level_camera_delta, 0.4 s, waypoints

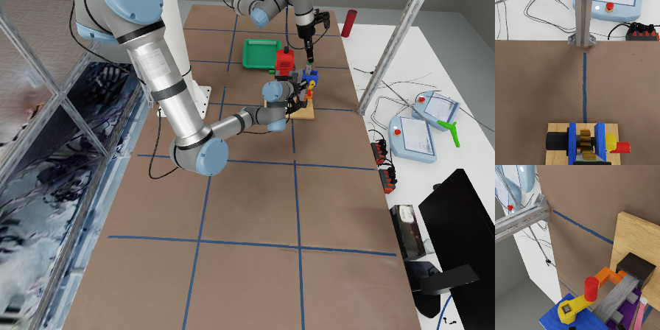R 266 794 989, 54 50 68, -70 71 4, 38. L 306 692 1093, 34 94 -2, -6 0 -100, 52. Camera 1005, 1 82 57, 100 -1 0

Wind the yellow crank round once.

R500500500500500500501 L500503502500500500460
